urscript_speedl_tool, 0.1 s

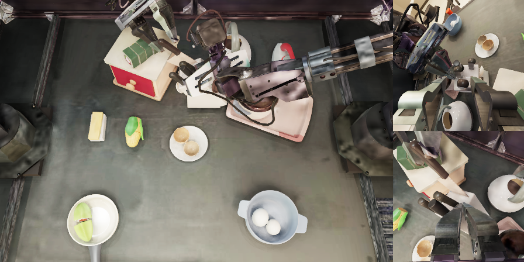R 15 630 440, -41 65 64, 84 0 54, 0. L -61 578 469, 60 57 -57, -71 70 -5, 36. Camera 779, 1 92 40, 100 -1 0

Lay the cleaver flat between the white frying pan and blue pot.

speedl(in_tool([0.000, 0.000, 0.000, 0.00, 0.00, 0.00]), a=5) # right
rq_move(255) # right
speedl(in_tool([0.001, 0.004, 0.006, 0.00, 0.00, 0.00]), a=5) # left
rq_move(109) # left
